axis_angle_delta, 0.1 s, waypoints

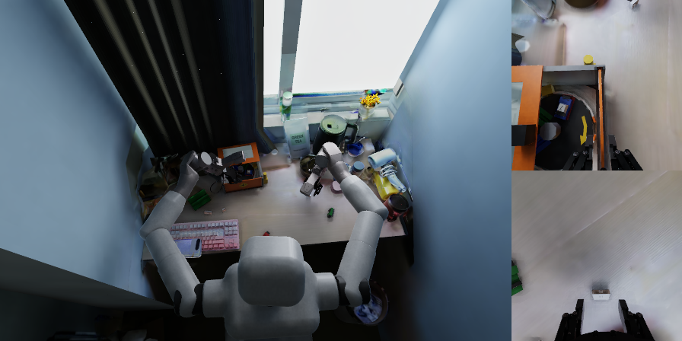R 503 -246 48, -16 13 -98, 62 79 0, 45. L 558 97 118, 7 -59 -81, -99 -12 0, 19. Camera -105 27 1335, 50 -1 -87, -5 -100 -2

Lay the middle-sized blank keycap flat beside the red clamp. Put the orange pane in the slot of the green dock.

right position: -0.1 0.2 -2.5; rotation: 0.23 0.23 0.95 0.1; gripper: 4.4
left position: -0.1 -0.8 -2.8; rotation: 0.06 0.11 0.99 0.4; gripper: 1.8
